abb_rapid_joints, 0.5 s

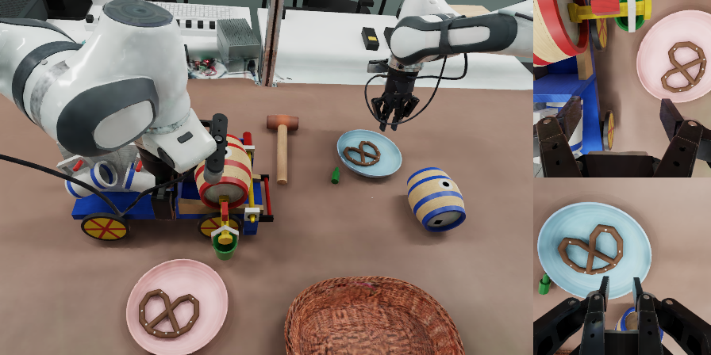R joints 19 42 -2 -78 1 109 12, 641 -310 112, -21 -7 -98, 13 -99 4, 29. L joints -41 -23 -3 -153 2 134 49, 296 264 222, 8 -1 -100, -100 5 -8, 76. Camera -107 182 745, 65 -14 -75, -9 -99 10
T_ROB_R: MoveAbsJ [18.8,42.3,-1.7,-78.2,1.4,109.2,11.8], vmax, fine, tool0;
T_ROB_R: g_MoveTo 28.9;
T_ROB_L: MoveAbsJ [-40.8,-22.9,-3.4,-153.2,2.0,134.4,48.5], vmax, fine, tool0;
T_ROB_L: g_MoveTo 76.1;

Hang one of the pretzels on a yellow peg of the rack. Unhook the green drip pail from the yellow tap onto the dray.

T_ROB_R: MoveAbsJ [15.6,51.3,0.4,-70.4,3.8,109.3,8.3], vmax, fine, tool0;
T_ROB_R: g_MoveTo 28.7;
T_ROB_L: MoveAbsJ [-50.4,-17.4,6.5,-157.4,-19.6,149.6,63.8], vmax, fine, tool0;
